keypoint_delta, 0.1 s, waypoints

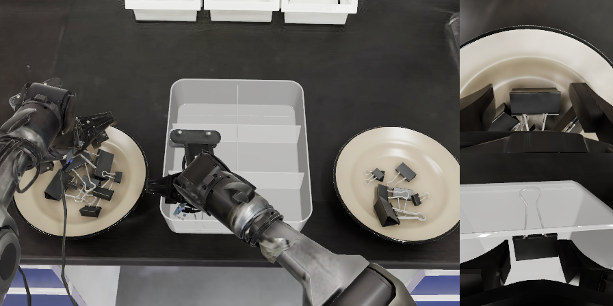R -48 825 441, -9 90 43, -99 -11 0, 50. L -267 797 503, -10 95 29, 86 -6 50, 69. Camera 853, 1 84 53, 100 -1 0

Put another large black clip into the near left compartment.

R501495503492495506517499506 L500504500495500498503499501
